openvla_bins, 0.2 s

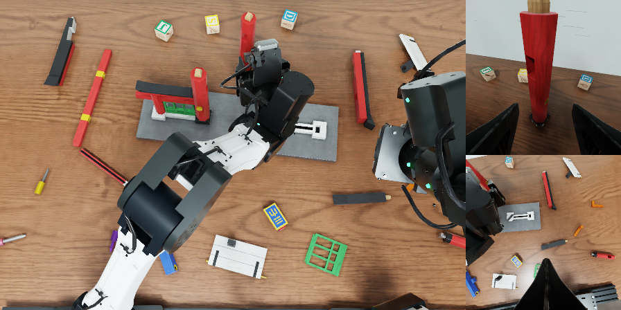R 229 -15 598, 6 -21 98, 99 14 -3, 0. L 47 -195 893, -20 -80 57, 98 -19 7, 61. Camera 885, 1 -33 -94

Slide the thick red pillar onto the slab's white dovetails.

128 128 128 128 128 128 0 128 130 133 129 127 125 170
